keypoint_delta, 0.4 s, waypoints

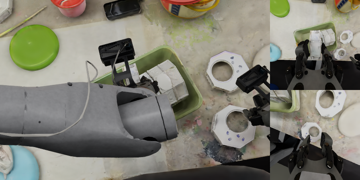R 303 898 179, -29 92 27, 82 9 56, 35. L -3 785 217, -8 86 51, 96 -7 26, 37. Camera 1027, 0 97 25, 100 0 0

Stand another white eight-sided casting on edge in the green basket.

R512515484509505500519500503 L514502503437505484511498499
